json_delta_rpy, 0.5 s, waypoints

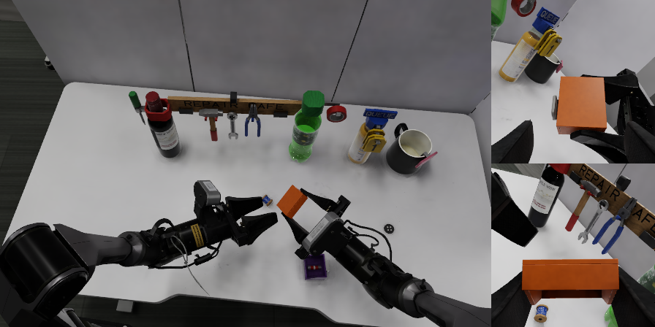R 294 -76 196, 65 73 -20, 73 -53 43, 53. L 273 -9 203, 48 -87 -10, -65 -43 63, 68. Camera -4 -7 938, 46 5 -89, 12 -99 0

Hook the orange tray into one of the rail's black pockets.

{"right": {"position": {"x": 0.1, "y": 0.0, "z": 0.1}, "rotation": {"roll": 0.1, "pitch": -0.1, "yaw": 0.0}, "grip": 0.43}, "left": {"position": {"x": -2.0, "y": 1.8, "z": 4.1}, "rotation": {"roll": -0.1, "pitch": -0.7, "yaw": -0.4}, "grip": 0.69}}
